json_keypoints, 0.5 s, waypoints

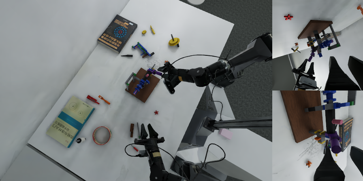R 344 -78 181, 70 -7 -71, 69 -16 70, 42. L 281 212 178, 60 -65 -47, 80 48 35, 29. Camera 321 237 876, 13 -22 -97, -87 -49 0
{"right": {"points": [259.3, -69.8, 266.0, 322.2, -73.5, 159.3, 365.0, -83.4, 202.8]}, "left": {"points": [209.2, 290.8, 234.6, 300.4, 224.3, 187.0, 260.8, 200.7, 169.7]}}

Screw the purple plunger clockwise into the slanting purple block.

{"right": {"points": [269.0, -69.2, 257.0, 332.0, -71.1, 150.3, 375.1, -81.6, 194.2]}, "left": {"points": [208.8, 290.7, 234.4, 300.0, 224.2, 186.8, 260.7, 200.6, 169.5]}}
